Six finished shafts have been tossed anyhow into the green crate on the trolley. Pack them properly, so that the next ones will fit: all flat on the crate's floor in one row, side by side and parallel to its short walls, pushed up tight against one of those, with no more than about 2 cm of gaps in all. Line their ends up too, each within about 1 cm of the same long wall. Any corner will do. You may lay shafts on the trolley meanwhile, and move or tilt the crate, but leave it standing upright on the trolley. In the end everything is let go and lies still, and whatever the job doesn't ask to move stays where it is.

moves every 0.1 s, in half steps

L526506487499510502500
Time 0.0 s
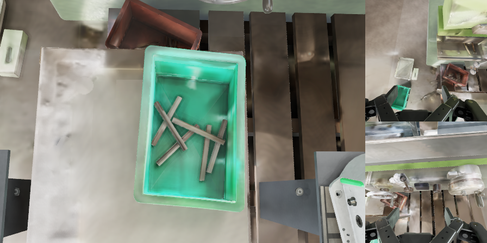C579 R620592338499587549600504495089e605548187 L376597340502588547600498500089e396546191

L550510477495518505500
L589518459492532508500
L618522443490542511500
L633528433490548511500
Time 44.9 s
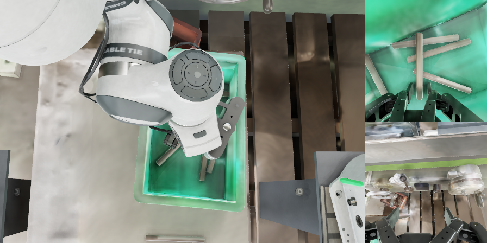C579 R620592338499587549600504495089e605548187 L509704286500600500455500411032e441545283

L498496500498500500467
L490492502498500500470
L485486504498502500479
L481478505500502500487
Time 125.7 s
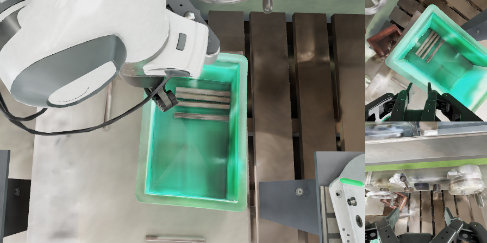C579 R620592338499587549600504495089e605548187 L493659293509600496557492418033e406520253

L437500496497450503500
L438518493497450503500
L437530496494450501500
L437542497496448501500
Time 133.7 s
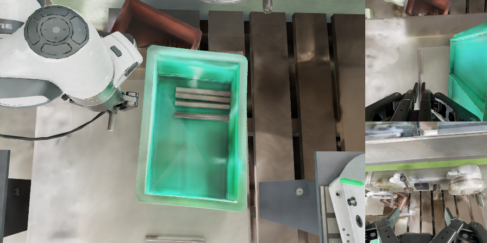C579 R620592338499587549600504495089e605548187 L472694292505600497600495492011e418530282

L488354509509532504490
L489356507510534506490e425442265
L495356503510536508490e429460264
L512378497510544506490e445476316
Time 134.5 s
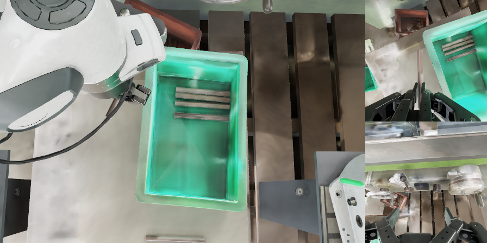C579 R620592338499587549600504495089e605548187 L480665292504600502590498456011e403520247

L549446483495552505490
L552448485496554507490
L554452486498556507490
L562466484498556507490
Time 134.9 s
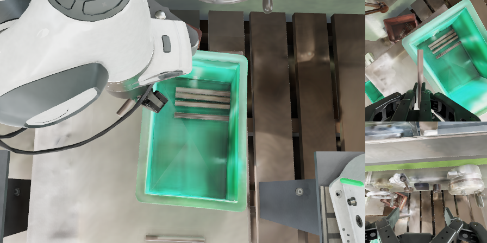C579 R620592338499587549600504495089e605548187 L486659291503600501578499438011e403520247

L572480482496556507490
L575500479494556508490
L579516478492556508490
L573528479489554507490
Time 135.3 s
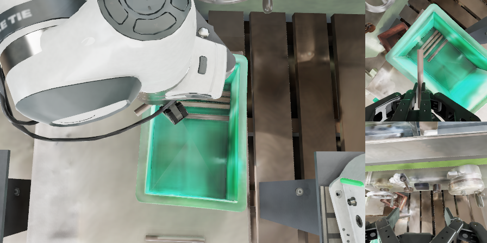C579 R620592338499587549600504495089e605548187 L497658289501600504558503418011e407521255

L567536481487554507490
L561536482489554507490
L558534483489556507490
L551536483491554506490
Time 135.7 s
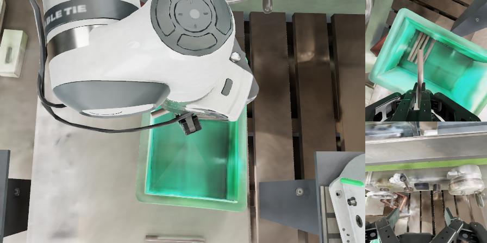C579 R620592338499587549600504495089e605548187 L504663287500600502538502408011e413523267

L544538487493554506490
L533558492495546505490
L524574496495538505490
L520574497495528503490
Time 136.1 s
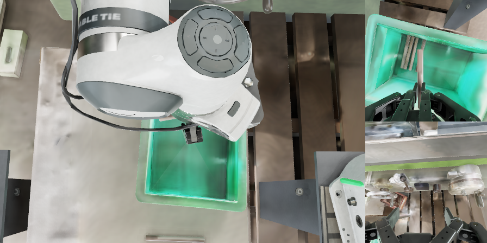C579 R620592338499587549600504495089e605548187 L508672285498600502516502401011e420529277

L524582498494526500490
L527582499496524499490
L529576501498522499490
L529566501498518499490
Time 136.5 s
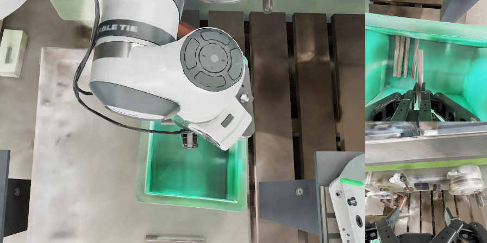C579 R620592338499587549600504495089e605548187 L509685284498600500504500400011e427536285

L529554501499514496490
L528542503499512496490
L526532506501510498490
L522522507501508498490
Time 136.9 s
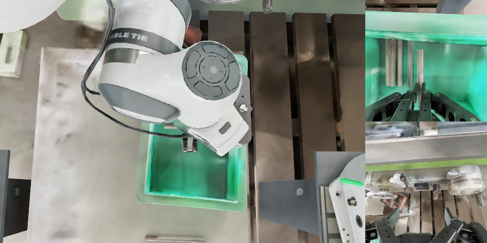C579 R620592338499587549600504495089e605548187 L511692283498600499498499400011e432541289

L520512507
L518508508
L515508509501504498490
L513512509
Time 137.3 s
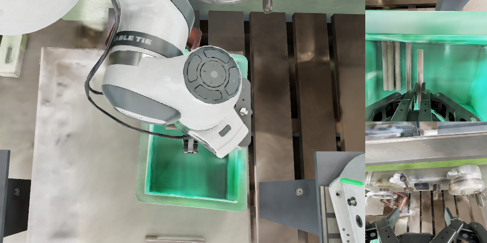C579 R620592338499587549600504495089e605548187 L511695283499600500496500400011e434543289

L511514510
L513510509500504498490
L513504509
L515498509
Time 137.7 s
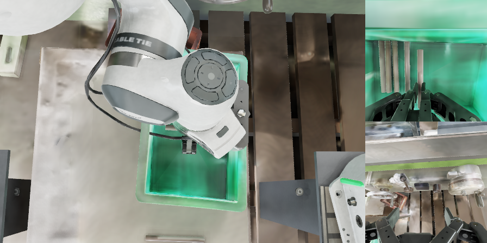C579 R620592338499587549600504495089e605548187 L511697283499600499495499400011e435544290

L513496509
L513494511
L513494511
L511494510
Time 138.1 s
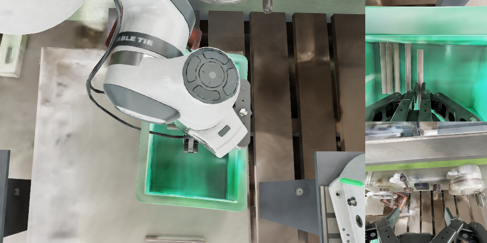C579 R620592338499587549600504495089e605548187 L512697283500600499495499400011e435544290

L506496507
hold
hold
hold
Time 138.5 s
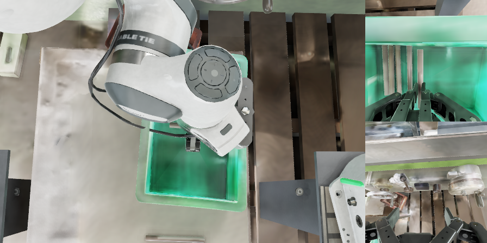C579 R620592338499587549600504495089e605548187 L513696284500600500494500400011e435544290

hold
hold
L506510500
L514518498
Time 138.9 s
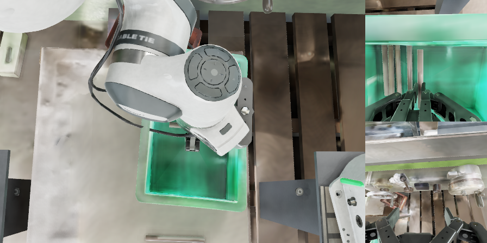C579 R620592338499587549600504495089e605548187 L513696284500600499493499400011e435545291

L518524497
L518528497502498501490
L517526496
L517524496
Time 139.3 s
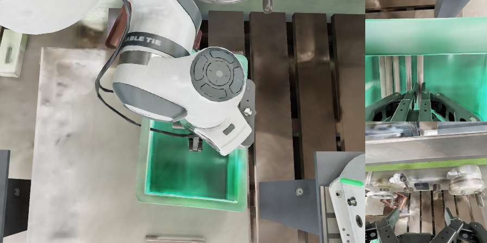C579 R620592338499587549600504495089e605548187 L515700284500600499493499400011e437548292

L514516497
L512514497
L510512499
L506510499
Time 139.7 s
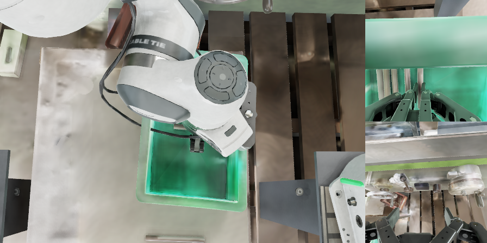C579 R620592338499587549600504495089e605548187 L516702284499600499492499400011e439550292

L504510499
L503506497
L505504497
L505502497
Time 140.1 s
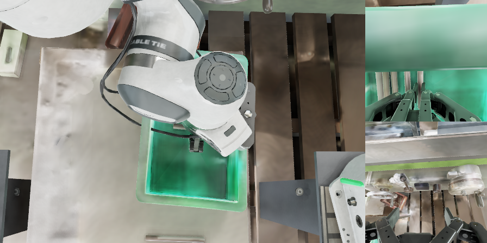C579 R620592338499587549600504495089e605548187 L516703284499600499492499400011e440550293

L505500497
L505500497
L505500497
L505500497
L505498497
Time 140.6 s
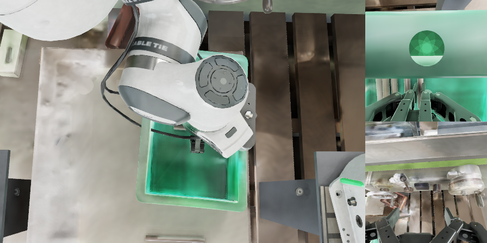C579 R620592338499587549600504495089e605548187 L516704284499600500494500400011e440550292

L503498497
L504498499
L504496501
L502496501
L502496501
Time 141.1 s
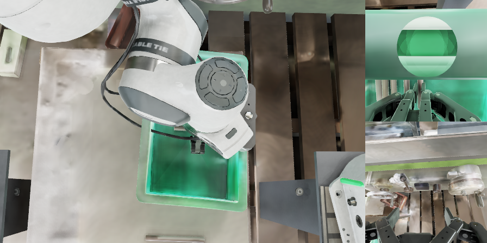C579 R620592338499587549600504495089e605548187 L516704284499600500495500400011e440550292

L502496500
hold
hold
hold
L498496500500502500514
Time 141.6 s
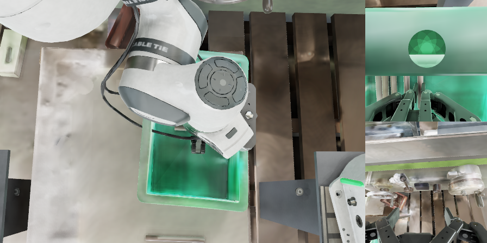C579 R620592338499587549600504495089e605548187 L516704284500600500495500400011e440550292

L496496501500502500509
L492492502500502500509
L483488504
L478482504
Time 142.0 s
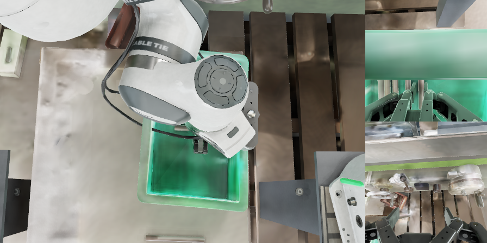C579 R620592338499587549600504495089e605548187 L518703284502600500495500400020e440550291

L476476502
L471456485499500504513
L467438469500500506513
L459412446500500506510
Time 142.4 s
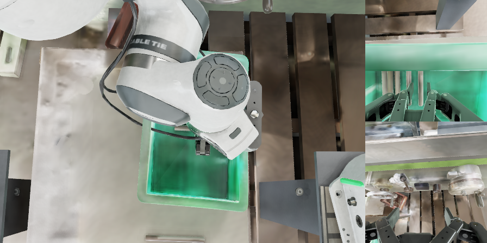C579 R620592338499587549600504495089e605548187 L519698283504600501494501400031e438547290

L451394430502500508500
L442386418504500509500
L436384413507500511500
L434382418507500513500
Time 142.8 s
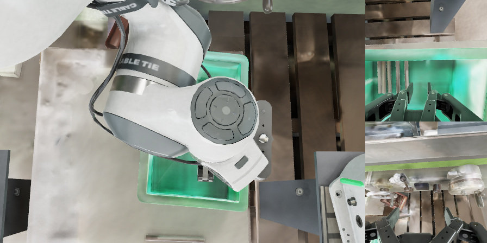C579 R620592338499587549600504495089e605548187 L518681269505600501494501400033e430536280

L434380426507498513500
L435402432509500510500
L436426436508502508500
L437450438508502508500
